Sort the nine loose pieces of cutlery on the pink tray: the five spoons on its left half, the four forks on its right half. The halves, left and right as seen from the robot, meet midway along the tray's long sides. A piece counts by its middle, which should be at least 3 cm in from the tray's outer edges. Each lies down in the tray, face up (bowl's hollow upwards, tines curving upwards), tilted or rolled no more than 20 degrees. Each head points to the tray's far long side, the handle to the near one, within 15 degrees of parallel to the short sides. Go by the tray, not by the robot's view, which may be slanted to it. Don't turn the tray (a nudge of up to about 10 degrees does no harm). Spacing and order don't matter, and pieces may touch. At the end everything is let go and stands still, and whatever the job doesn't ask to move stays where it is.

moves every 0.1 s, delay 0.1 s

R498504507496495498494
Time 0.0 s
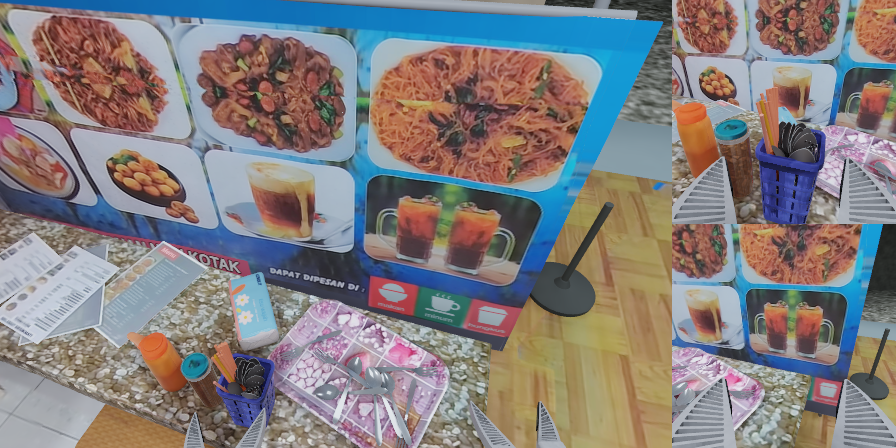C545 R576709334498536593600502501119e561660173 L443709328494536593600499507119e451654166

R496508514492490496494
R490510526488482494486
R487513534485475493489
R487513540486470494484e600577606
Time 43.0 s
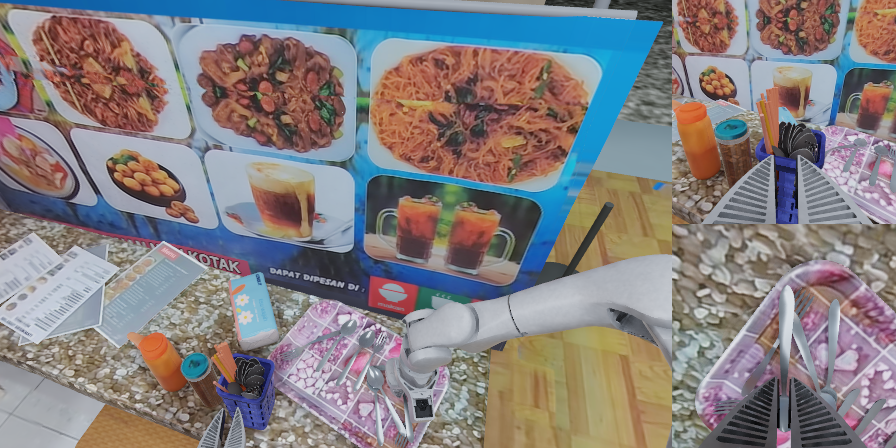C545 R532744353499599517400500491011e601615319 L443709328494536593600499507021e396637195

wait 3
R482499512500509500491
R464499523500518500491
R457501529500521500491
R458503527499521500491
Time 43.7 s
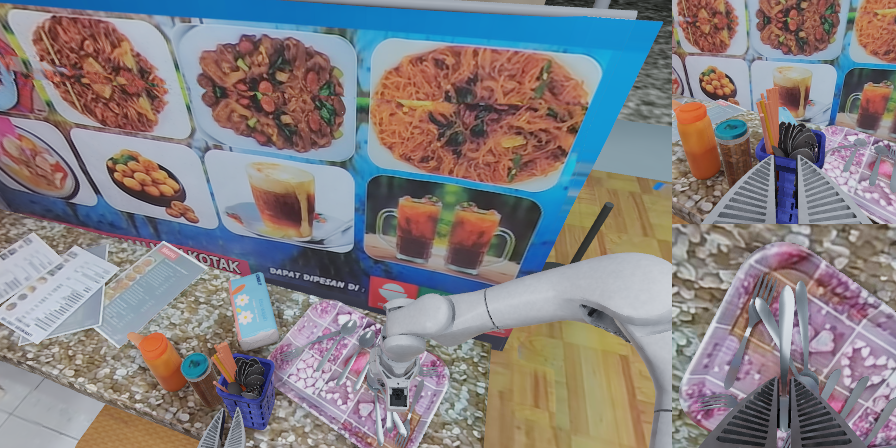C545 R520742360501599516401499511011e591619323 L443709328494536593600499507021e396637195

R457505527500522499491
R457507527500522499491
R456508526501521499491
R456508525501521499491
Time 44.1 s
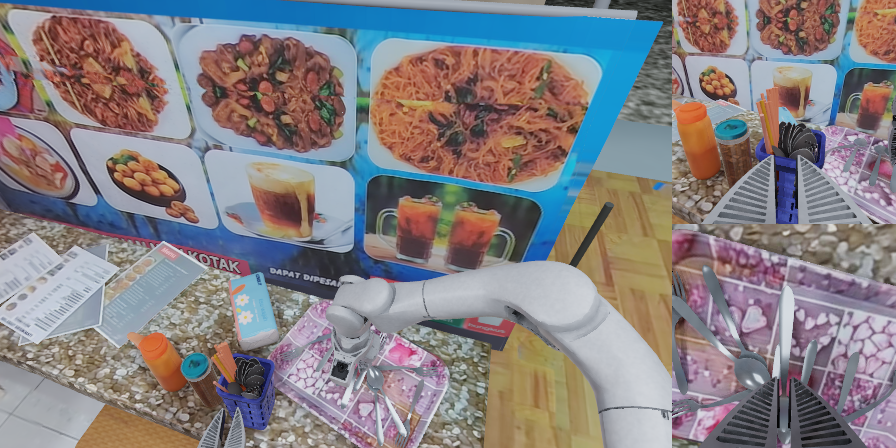C545 R502743372507599515409500542011e571629326 L443709328494536593600499507021e396637195

R467513516500515499491
R479518508500509500491
R491518502500505500491
R497517499e490506497
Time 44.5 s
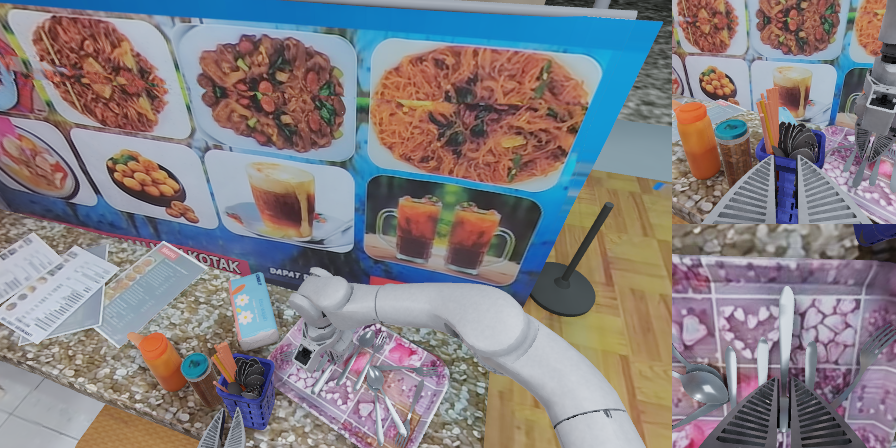C545 R492748376509599514416500555011e556638324 L443709328494536593600499507021e396637195

R500514500e494501498
R499508502
R499503502
R501503500
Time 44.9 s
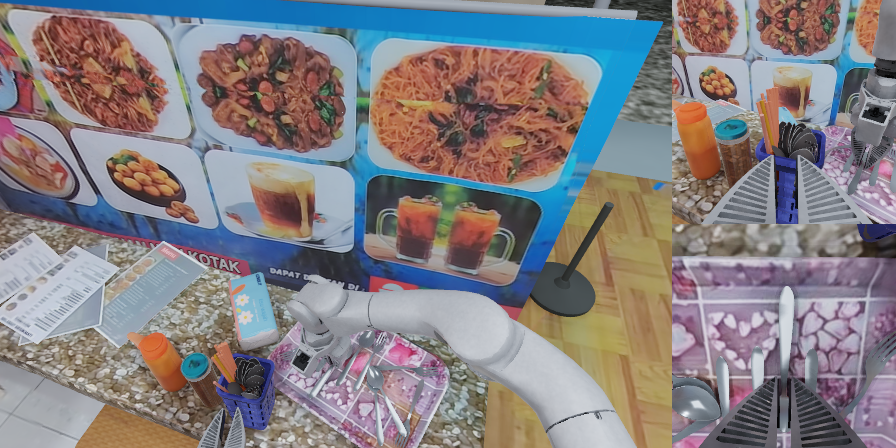C545 R492752376509599514417500556011e553640323 L443709328494536593600499507021e396637195

R501502500500500500514
R501501501500500500513
R501501501500500500511
hold
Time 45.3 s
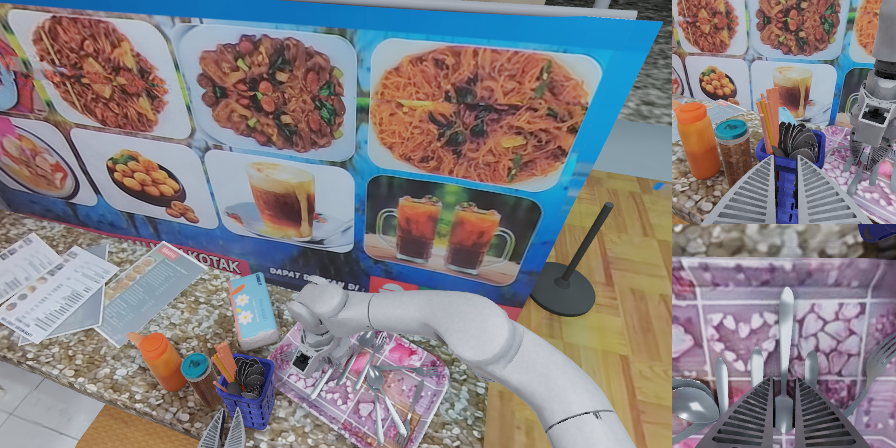C545 R491753376509599514417500556021e553640323 L443709328494536593600499507021e396637195

hold
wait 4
R500493500
R500486500
R509472493498492501500
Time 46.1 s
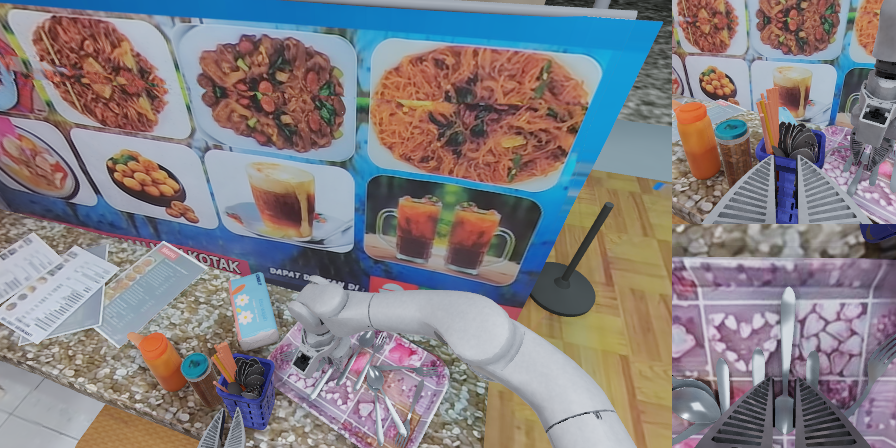C545 R492752375509599514417500555021e555639324 L443709328494536593600499507021e396637195

R518462486497485502500
R531469478495476504507
R538481472494470506507
R544493467494468507506
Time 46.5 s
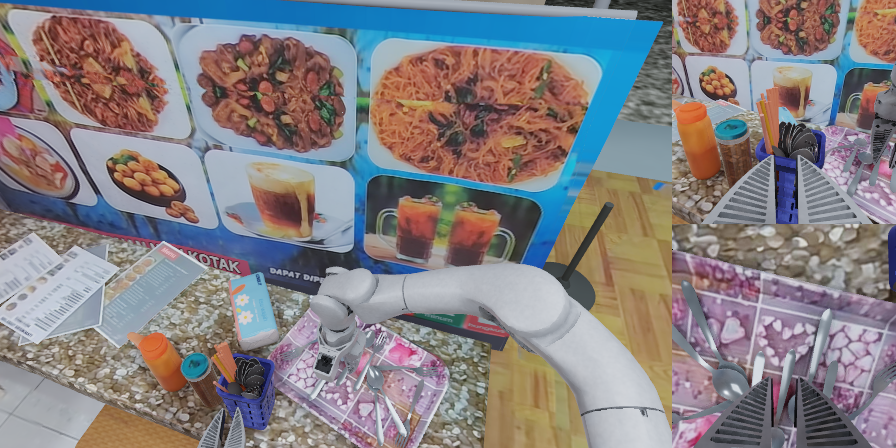C545 R502742365501600507403499525027e573626326 L443709328494536593600499507021e396637195

R543497465494467507500
R542504464495467508500
R540509465496468509500
R533508470497476507500
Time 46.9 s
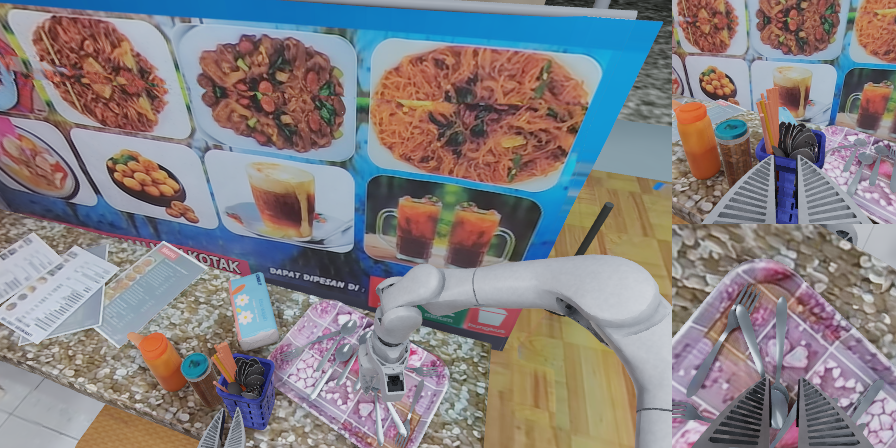C545 R520745351488599497403488477029e594622323 L443709328494536593600499507021e396637195

R525505478498483506500
R512501490499491503500
R505499497
R500499502e502504499
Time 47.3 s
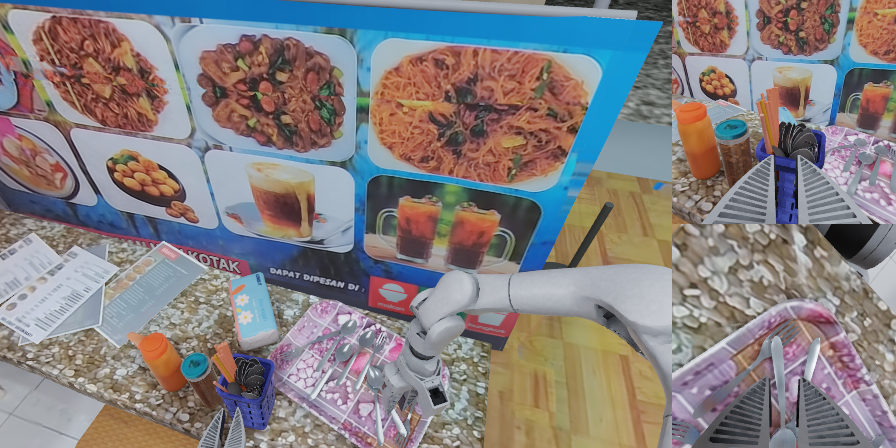C545 R526747345484598493409483463029e602623319 L443709328494536593600499507021e396637195

R499499503e503504499
hold
hold
hold
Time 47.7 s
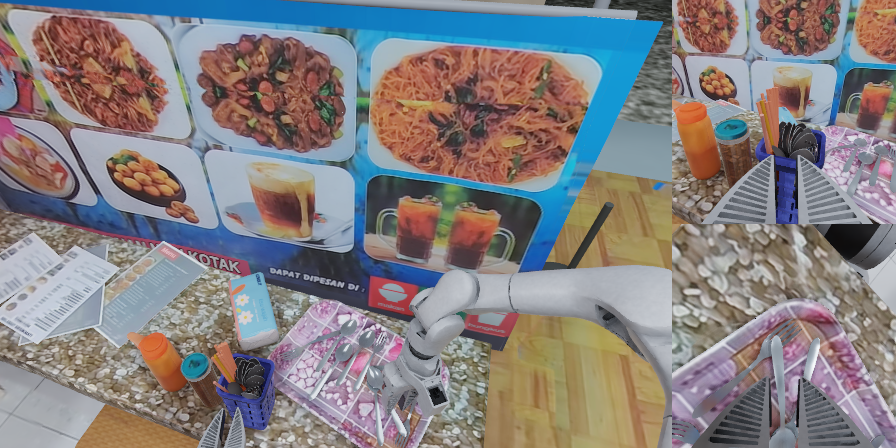C545 R526747345484598493409483463029e602623319 L443709328494536593600499507021e396637195

hold
hold
hold
hold
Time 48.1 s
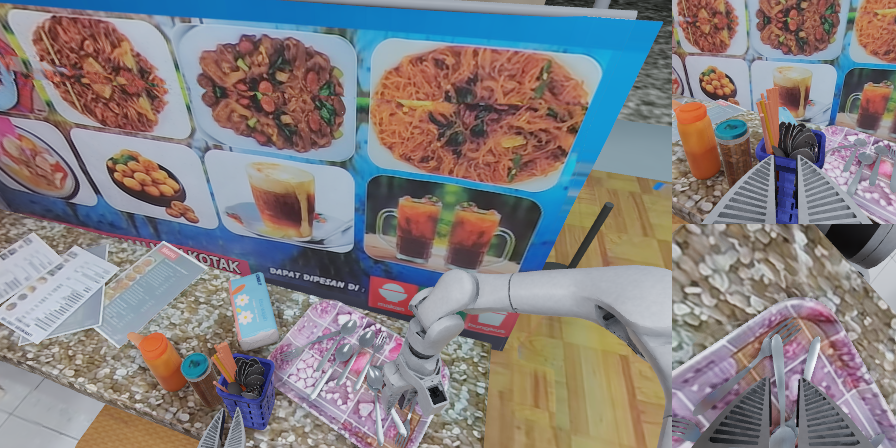C545 R526746346484599493409483463029e602624319 L443709328494536593600499507021e396637195

R500507502500496501500
R499514504500492501500
R498515500499495500500
R498514498
R499511498
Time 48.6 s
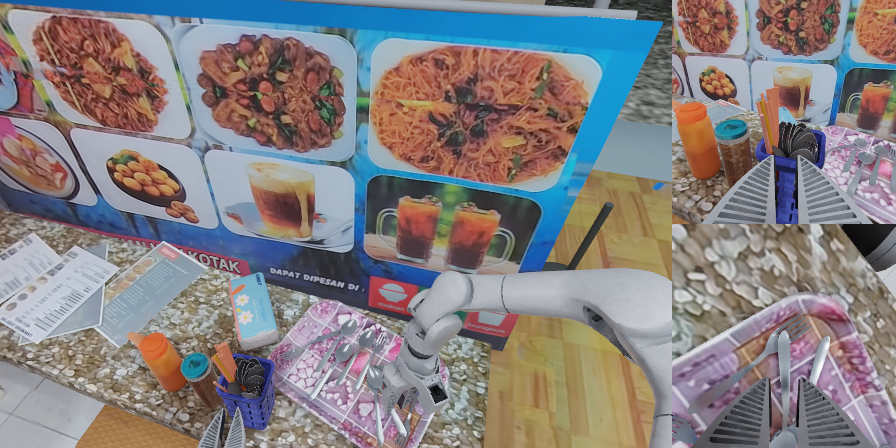C545 R526752347485598492412483457029e600627320 L443709328494536593600499507021e396637195

R499509499
R498506500
R498505500
R498503501501501500471
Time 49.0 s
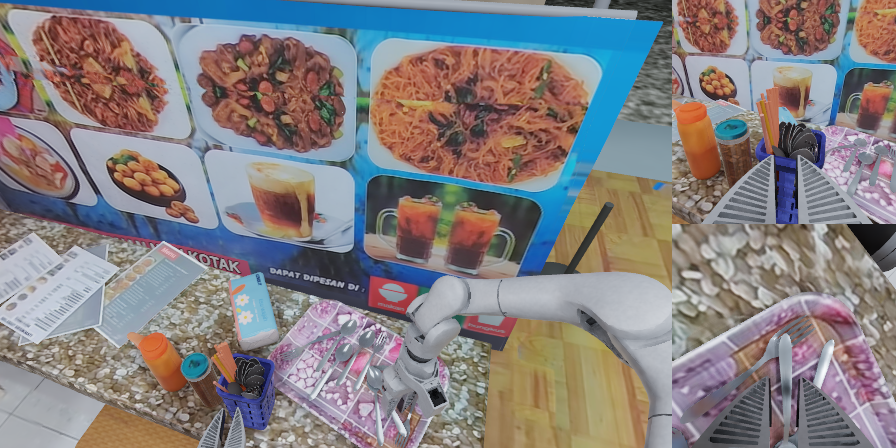C545 R526754347485598492412483456029e599629321 L443709328494536593600499507021e396637195

R499501501501501500471
R499501500500500500490
R500501500500500500491
R500501499500500500491
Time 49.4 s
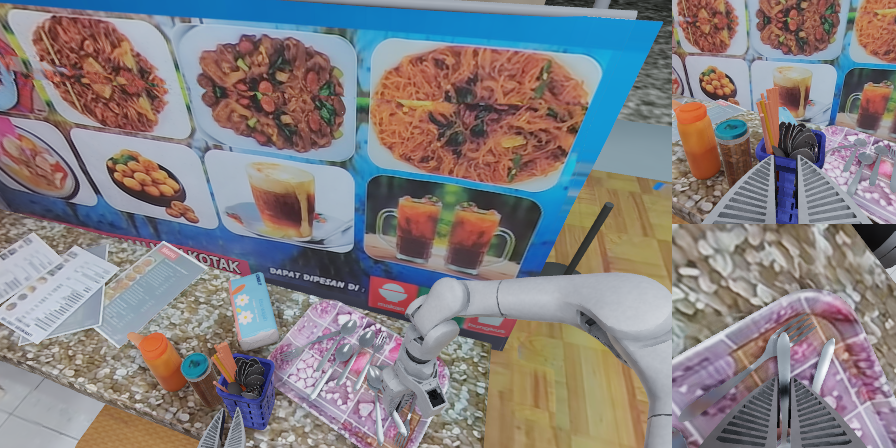C545 R526754347485599493412483457010e599629321 L443709328494536593600499507021e396637195

R500496499
R500490500
R500477501
R500466501
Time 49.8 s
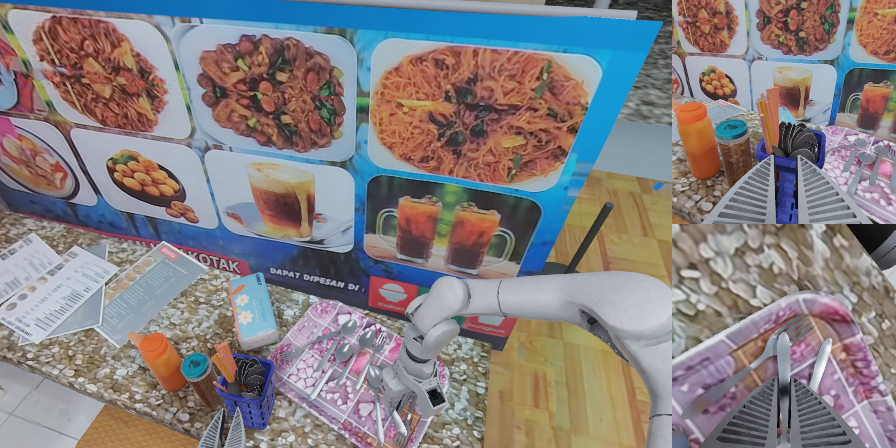C545 R526751346485599492411483457010e600627320 L443709328494536593600499507021e396637195

R500476502e506491497
R499489503e504500498
hold
R500500498
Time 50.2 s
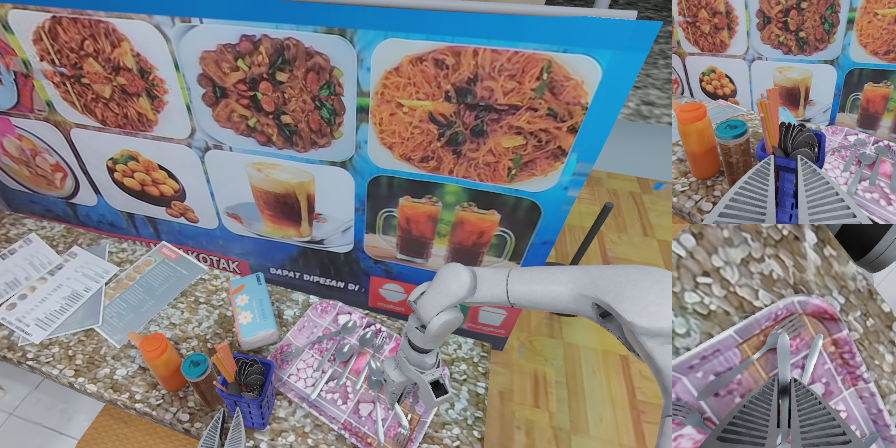C545 R526745348485599493411483457010e601624320 L443709328494536593600499507021e396637195

hold
R499499499
R499500499
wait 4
R479498510501512501491
R459497520502523502491
R452498527503526503491
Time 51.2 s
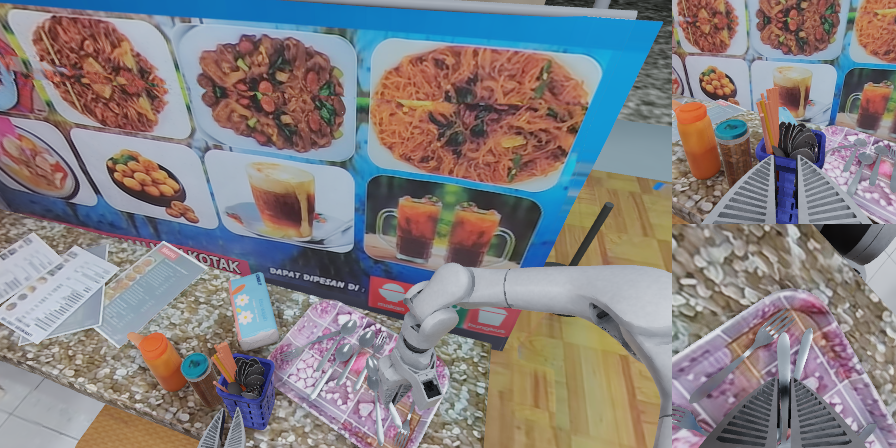C545 R518744350482598496406482472010e599626321 L443709328494536593600499507021e396637195

R452499526503526503491
R452500525502527503491e481520507
R452501524501527504491e478525507
R455506521500527505491
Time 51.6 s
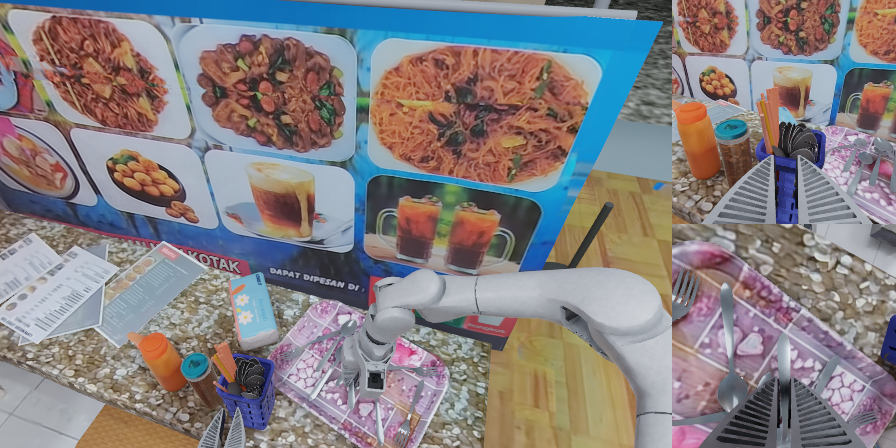C545 R499742359477597505403477504010e592630323 L443709328494536593600499507021e396637195

R454506523501527505491
R453506523500526506491
R453506523500526506491
R466511517500519505491
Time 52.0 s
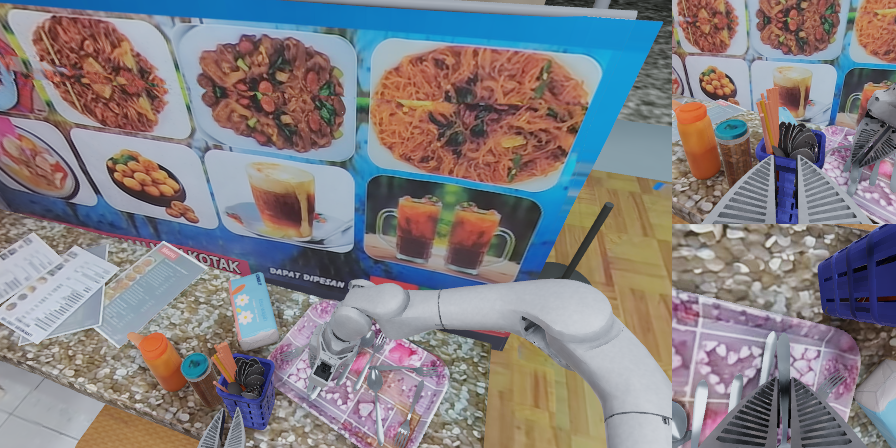C545 R479743368472595515414469540010e581639325 L443709328494536593600499507021e396637195

R478514509500512503491e480525496
R491514504500506501491e490520496
R499515499
R502512500
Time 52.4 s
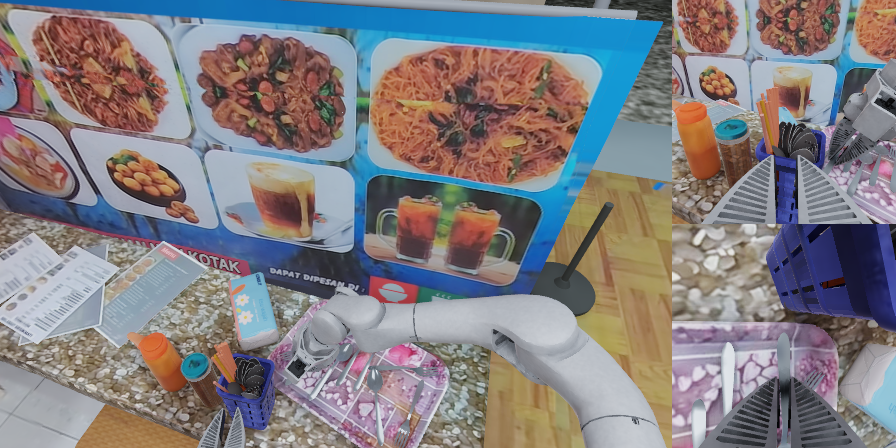C545 R471747371471594519422465552010e573647324 L443709328494536593600499507021e396637195

R502511502
R501510502
R501510501
R501508501
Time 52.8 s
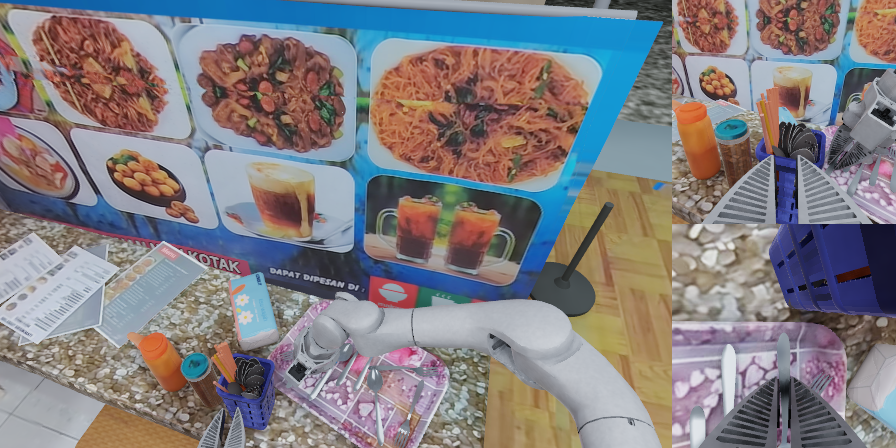C545 R471750371471594519422465553010e572649323 L443709328494536593600499507021e396637195

R501507500
R501504501
R501503501
R501502501500500500514
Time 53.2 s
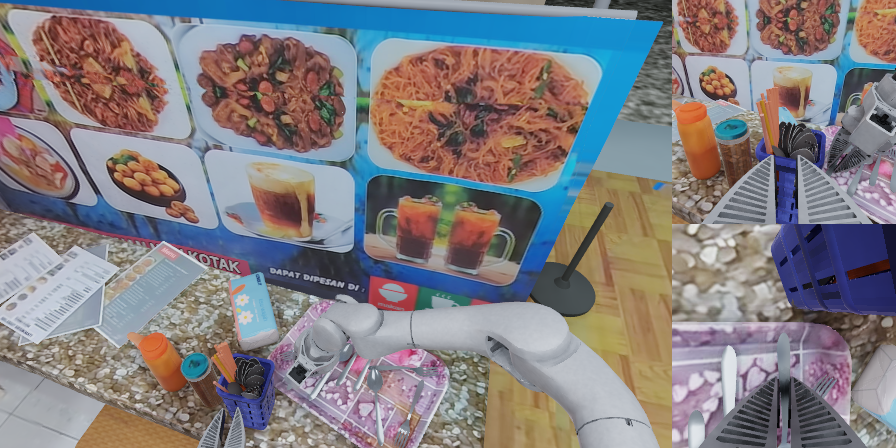C545 R471752372471594519422465553010e572650323 L443709328494536593600499507021e396637195

R501502500500500500513
R501501501500500500511
hold
hold
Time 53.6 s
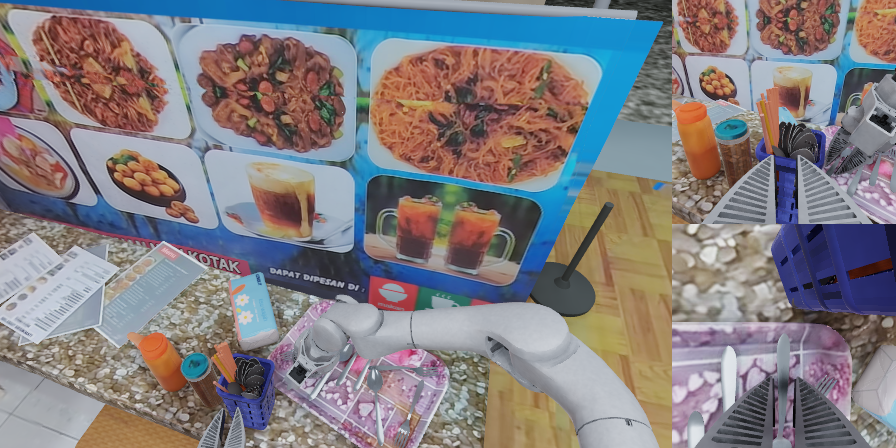C545 R471752372471594519422465553021e572650323 L443709328494536593600499507021e396637195

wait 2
R501494500
R500487500
R511473501498505499500
R521463503496510499500
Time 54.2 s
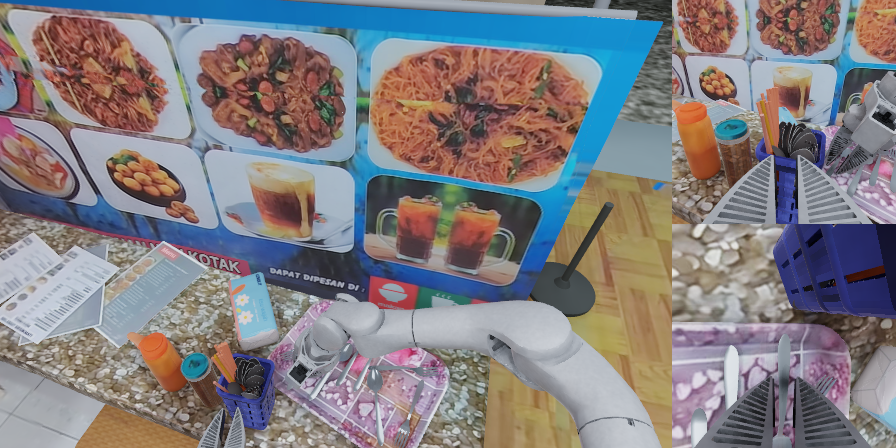C545 R472748370472594517423467554021e574648323 L443709328494536593600499507021e396637195

R538473505494517498500
R550486504491522498500
R554492504490525497506
R554492504491525496506e520501496
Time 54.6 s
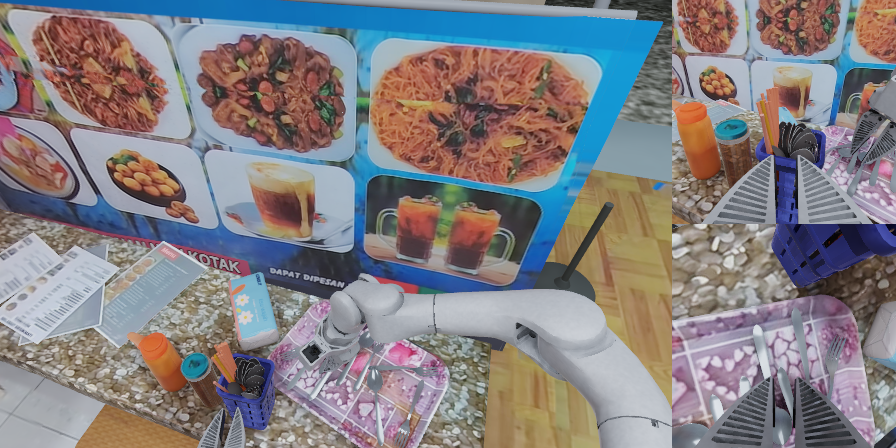C545 R487742371478597513437476574022e580644324 L443709328494536593600499507021e396637195

R554496503492524496505e518503495
R555504499492525496500
R554508498492525496500
R552510499493524495500
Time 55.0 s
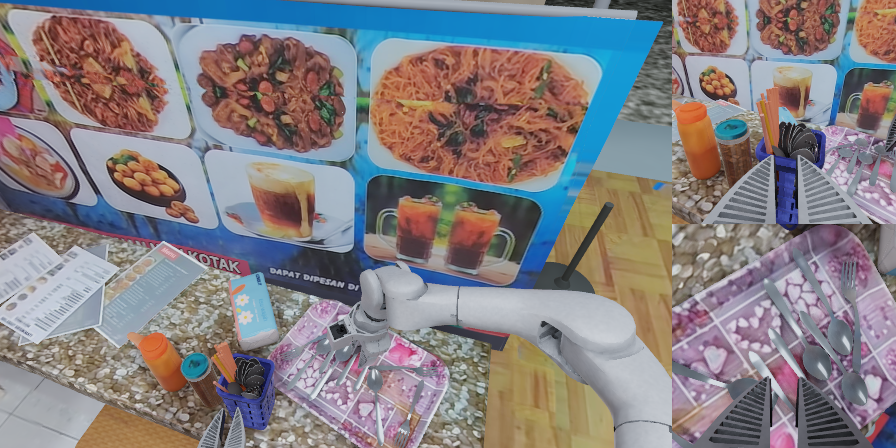C545 R509741373488599508466488593028e587644323 L443709328494536593600499507021e396637195

R552512499493525495500
R552512499493525495500
R542510498495520495500
R530507498497515496500
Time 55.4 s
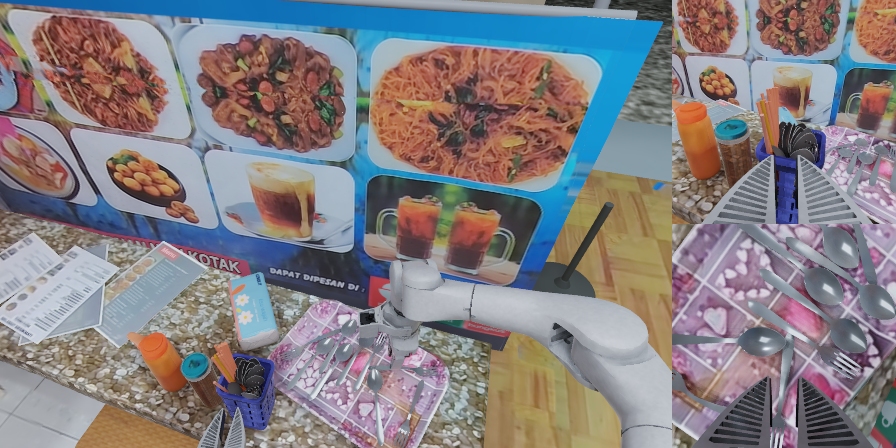C545 R531746374498600502501498600028e591646321 L443709328494536593600499507021e396637195

R514503498498508498500
R505501499
hold
R499499498
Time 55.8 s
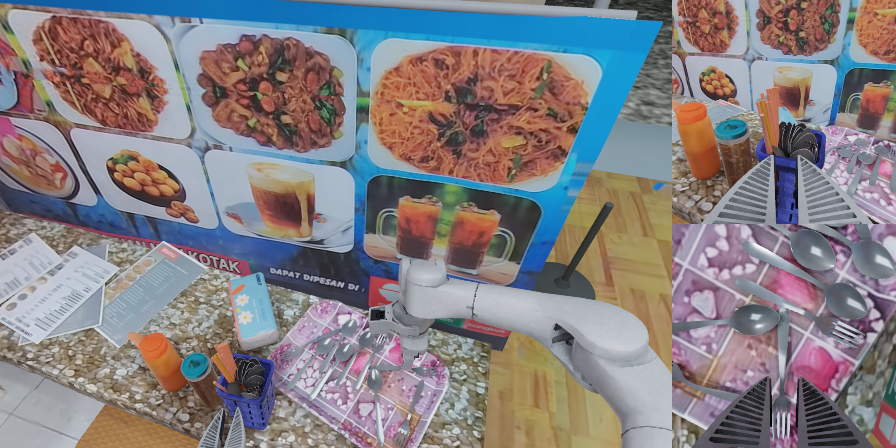C545 R535747374500600501507499600028e591647321 L443709328494536593600499507021e396637195

R499499498
R499499498
hold
hold
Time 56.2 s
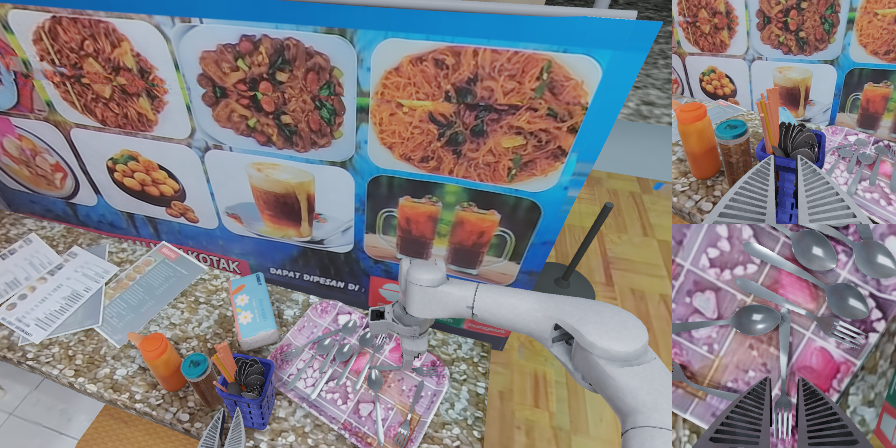C545 R535747374500600500507500600028e591647321 L443709328494536593600499507021e396637195

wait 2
R500506499
R500512499
R500515499
R499514500
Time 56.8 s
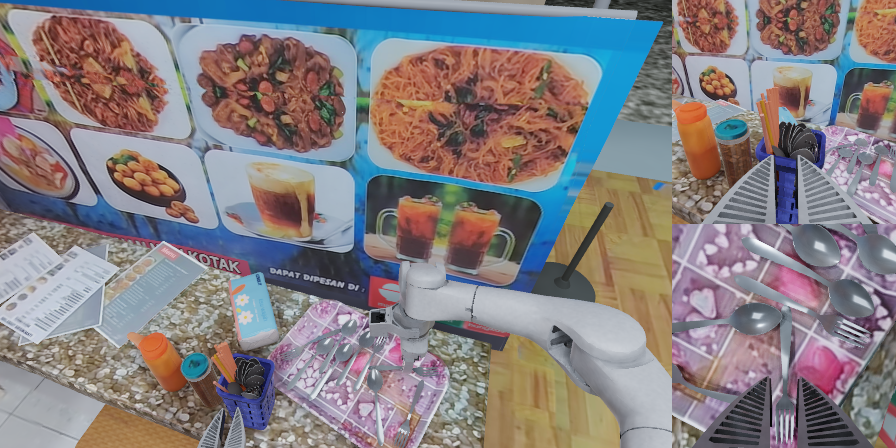C545 R536750373500600500508500600028e591649320 L443709328494536593600499507021e396637195

R498512500
R498510501
R499507502
R499505502
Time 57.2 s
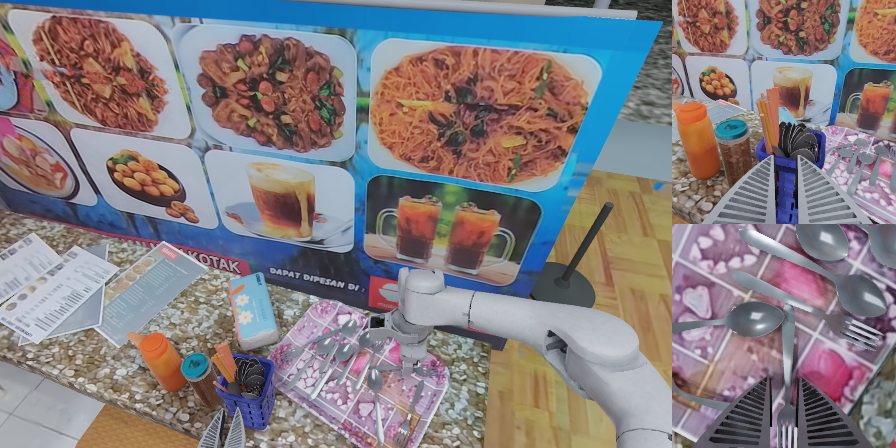C545 R535754373500600499508501600028e590651320 L443709328494536593600499507021e396637195

R499503502501500501473
R499501502501500501473e502496501
R500501501500500500492e501495501
R501501501500499500495
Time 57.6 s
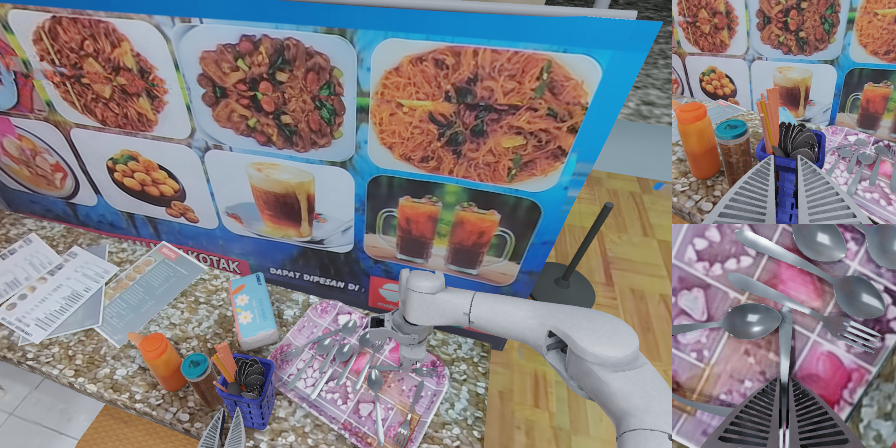C545 R535755373499600500509500600006e590651320 L443709328494537593600499507021e396637195

R500501500500499500495
R500501500500499500495
R503498500500499497495
R506496500500499494495
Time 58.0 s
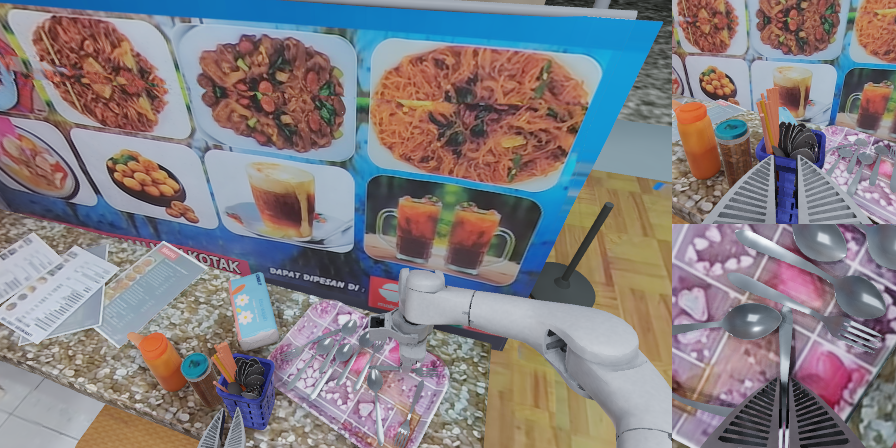C545 R535755373500600499508501600006e589650320 L443709328494537593600499507021e396637195

R510493500500500491495
R512490502500500490495
R512488503500500493495
R512487503501500497495
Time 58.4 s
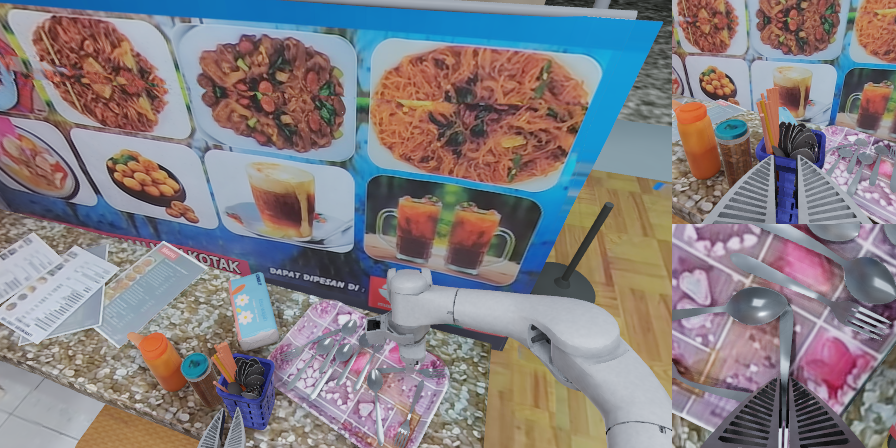C545 R539753372511599498508501600006e586647322 L443709328494537593600499507021e396637195

R511481503502500504495
R508475502502500511495e541481491
R505483503501500508495e528485493
R504492507
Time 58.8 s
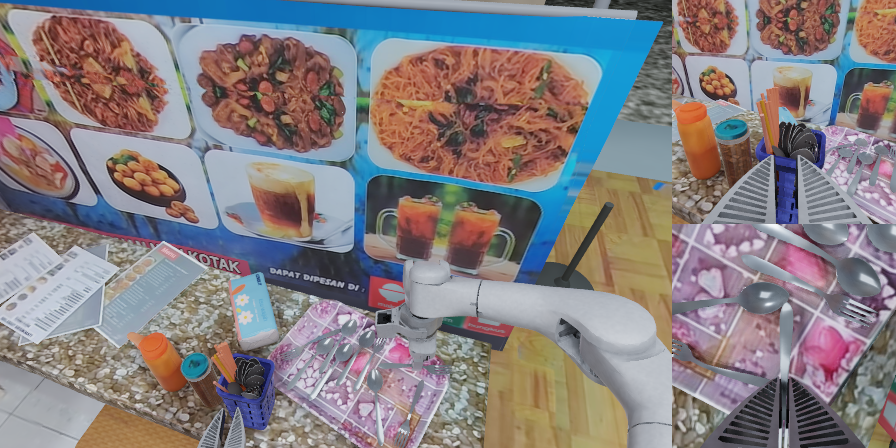C545 R542746372504600499508501600006e593642321 L443709328494537593600499507021e396637195

R500499502
hold
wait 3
R496499499500486501495
R491499495500472502495
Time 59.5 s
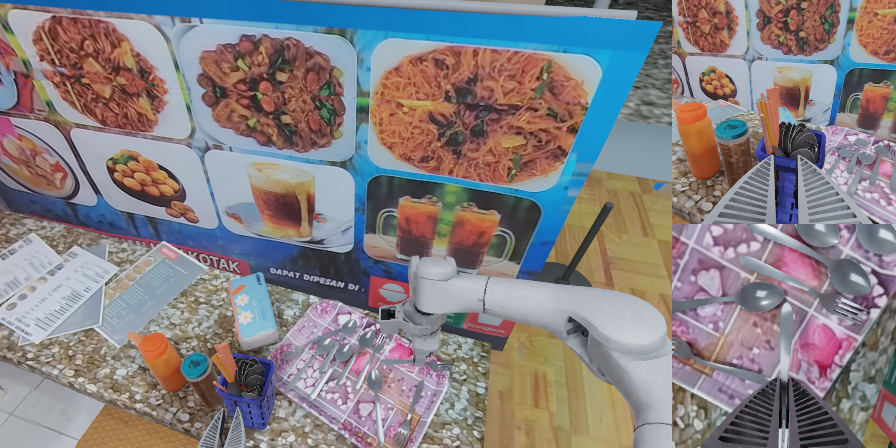C545 R542745372503600499500501600006e596640321 L443709328494537593600499507021e396637195

R487497495500467502495
R486496495500466502495
R486498494500466502495
R487500494499467502495
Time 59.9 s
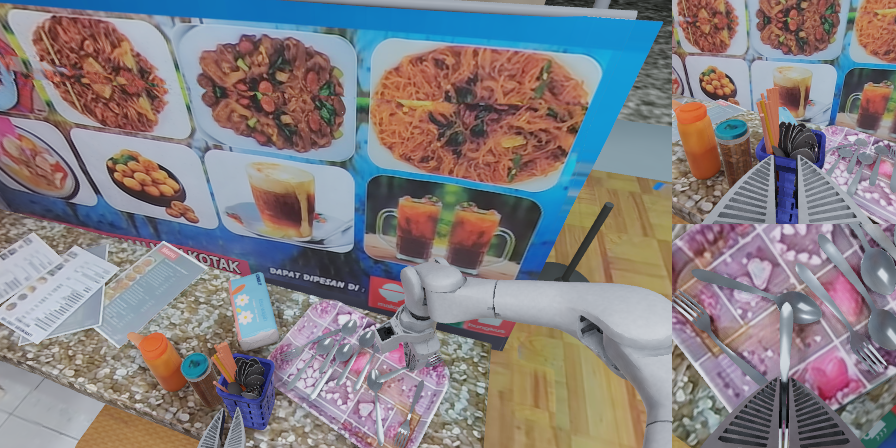C545 R537745369501600500453500588006e599635320 L443709328494537593600499507021e396637195

R487501493499467502495
R487502494500466501495e498489502
R490508495500476501495e495492503
R491510499500486501495
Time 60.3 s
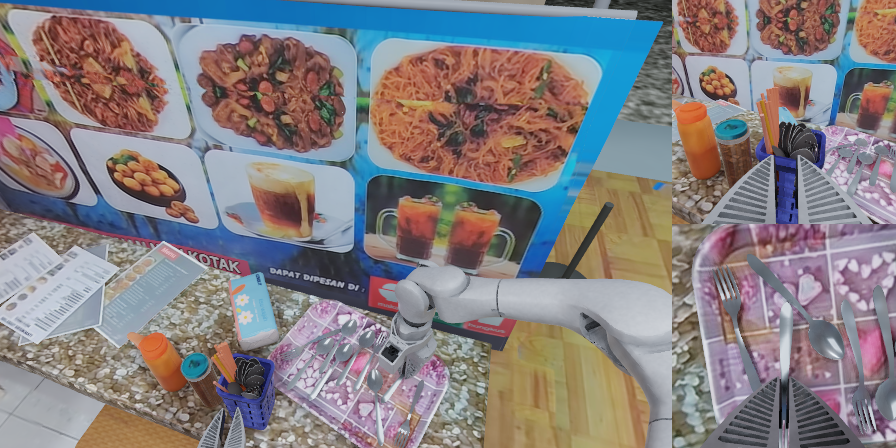C545 R534747366500600499422501563006e600633320 L443709328494537593600499507021e396637195

R496513500500494501495
R498517499
R500515498
R500512497
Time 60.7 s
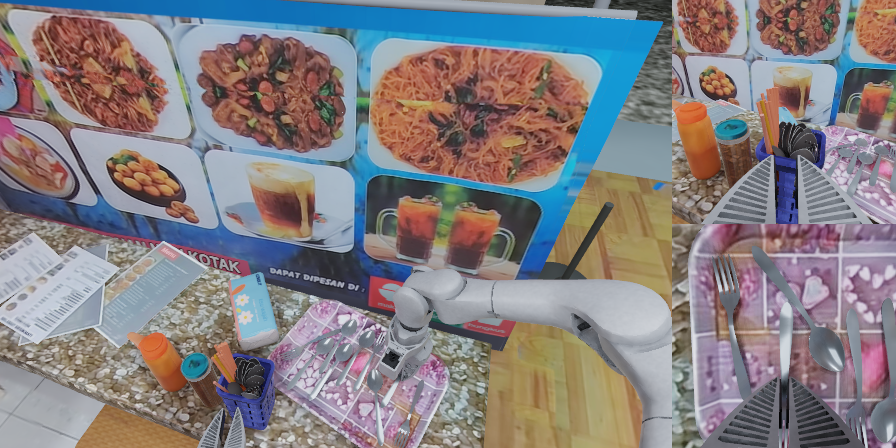C545 R532751367499600500417499556006e598634321 L443709328494537593600499507021e396637195

R499508498e496497502
R499505498e496495502
R497499501501500500514
R498499501500500500513
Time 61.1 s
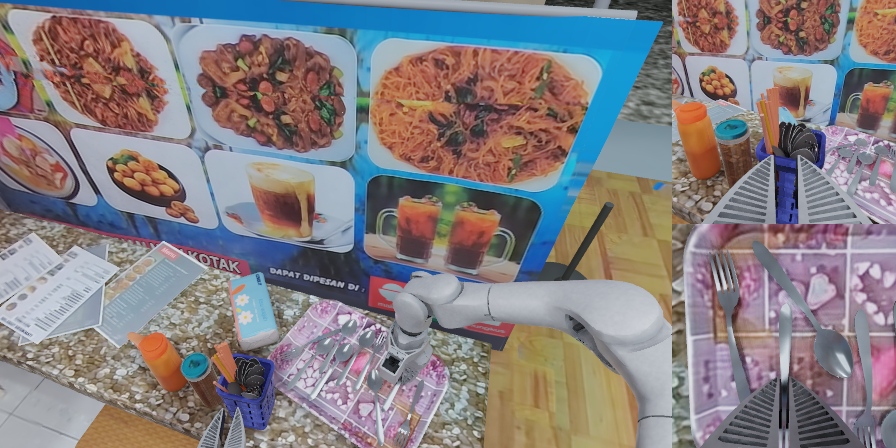C545 R533754366499600500417500556007e597634321 L443709328494537593600499507021e396637195

R499500500500500500511
hold
hold
hold
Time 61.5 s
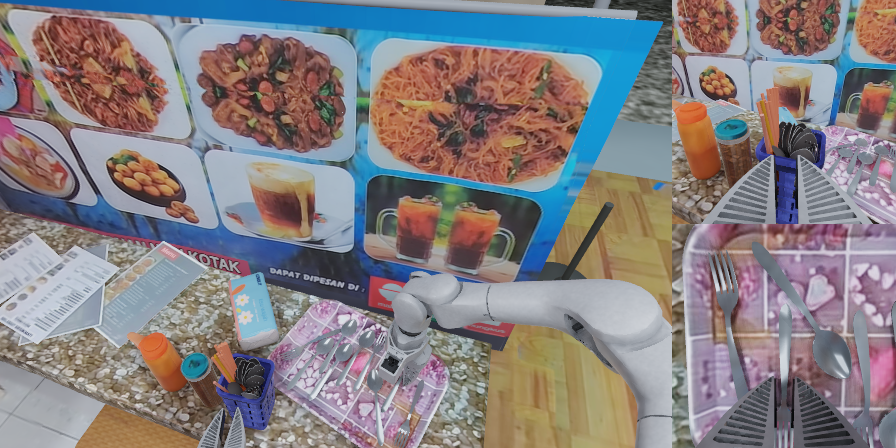C545 R532754366499600500417500555018e597634321 L443709328494537593600499507021e396637195

hold
R500493501
R500486501
R503474491500498500506
R504464482500496500506
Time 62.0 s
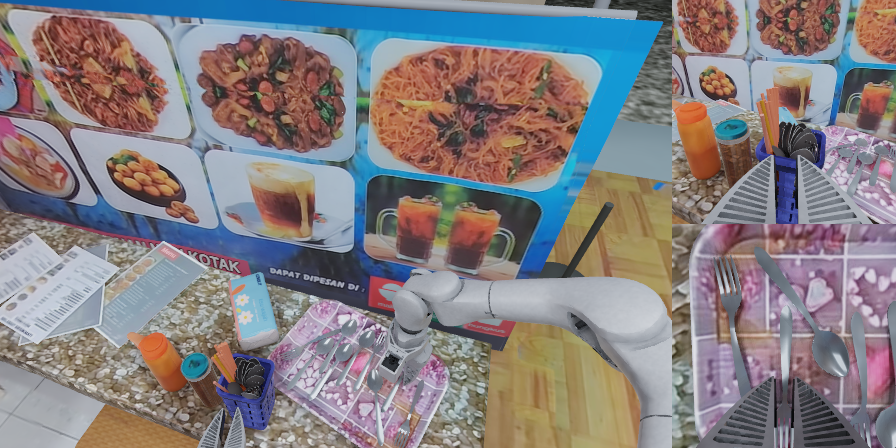C545 R532749364499600499416500554020e599631321 L443709328494537593600499507021e396637195

R505477478501495500508
R506495478501495500506
R506502479500496500500
R505502484500497500500
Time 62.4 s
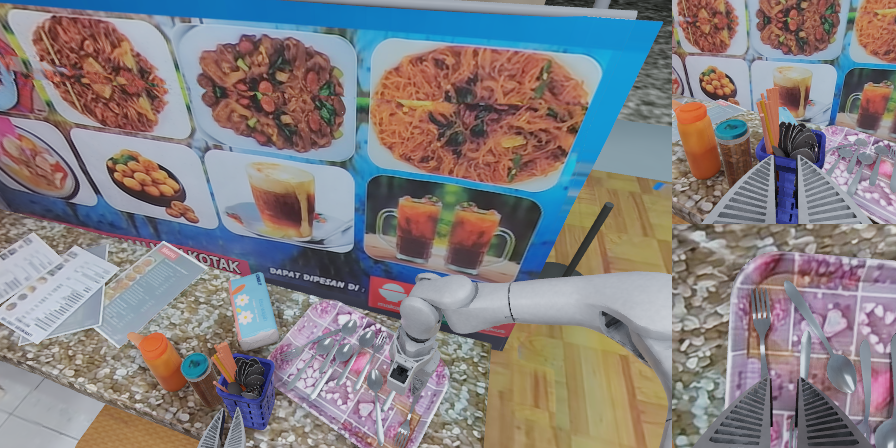C545 R534744355499600499413500549027e604626319 L443709328494537593600499507021e396637195

R504501489501497500500e504491497
R503502491e502492499
R501501494501498500500
R501502494
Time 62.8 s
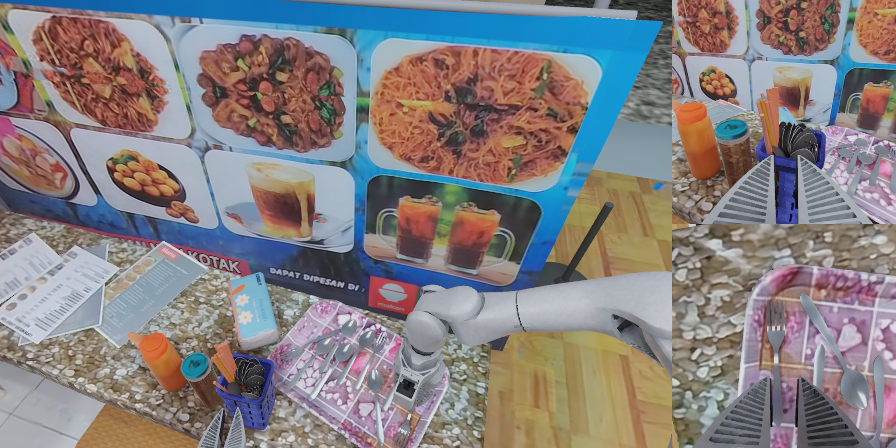C545 R536745350499600499411500546027e606623317 L443709328494537593600499507021e396637195

R502502496
R502502497501499499500
R502502497
R502502497500498500500
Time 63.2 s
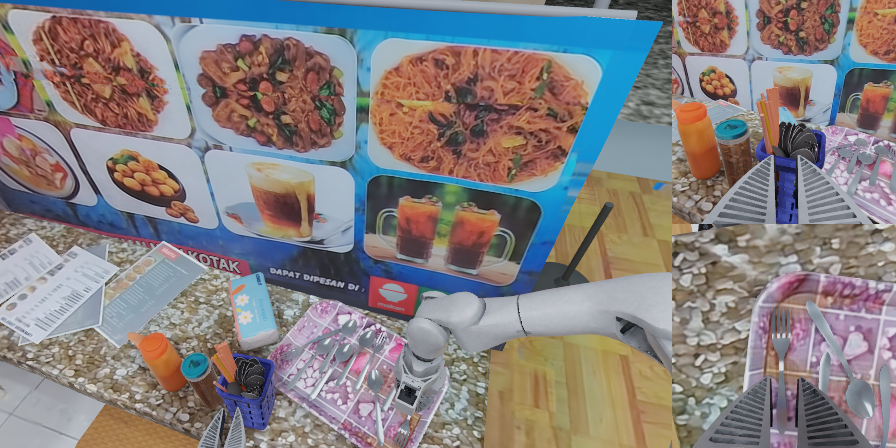C545 R536746348499600499411500545027e607623317 L443709328494537593600499507021e396637195

R501502498
hold
hold
hold
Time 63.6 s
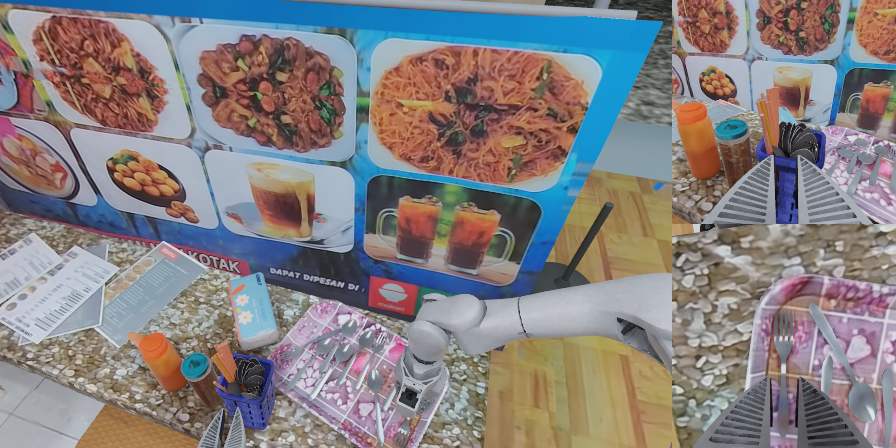C545 R536747347499600499410500544027e607623317 L443709328494537593600499507021e396637195

hold
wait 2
R501507499
R501515499501499499500
R501517499
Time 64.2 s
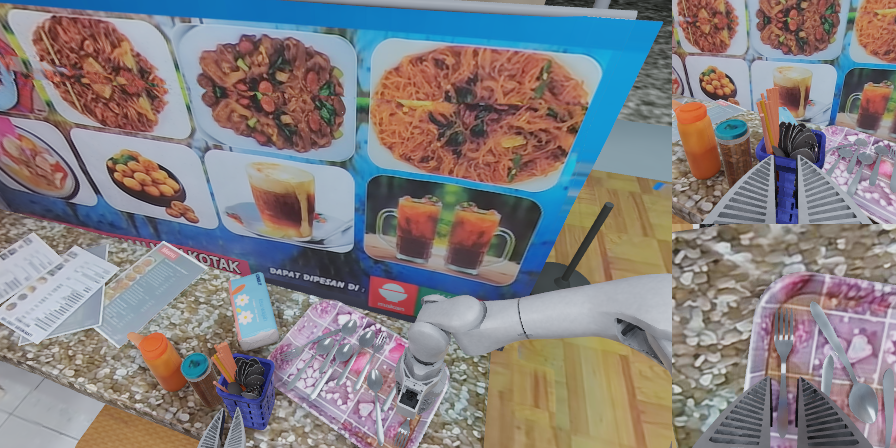C545 R537749347500600500410500543027e607624317 L443709328494537593600499507021e396637195

R500514500
R501511501
R501510500
R501507500
